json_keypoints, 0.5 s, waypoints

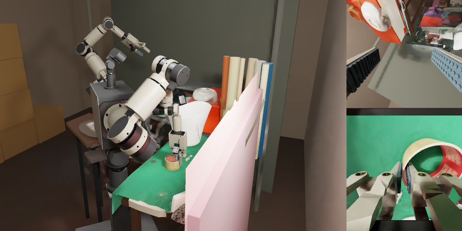R 286 -203 35, 12 13 -98, -74 67 0, 7. L 341 521 496, 78 2 -63, -31 88 -36, 76. Camera -230 -1394 766, 35 87 -34, 93 -37 0
{"right": {"points": [271.8, -218.9, 152.8, 295.6, -211.7, 34.6, 275.6, -193.7, 34.7]}, "left": {"points": [247.3, 518.6, 570.9, 325.7, 563.1, 478.4, 355.8, 479.2, 512.9]}}

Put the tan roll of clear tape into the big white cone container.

{"right": {"points": [268.2, -221.9, 232.3, 293.1, -208.9, 115.2, 278.2, -195.5, 115.2]}}
